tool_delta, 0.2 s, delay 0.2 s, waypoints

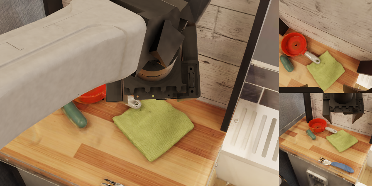R 19 499 364, 2 84 54, 100 -4 2, 74. Camera 622, 0 80 60, 100 0 0

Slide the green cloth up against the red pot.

R468497524510490494500
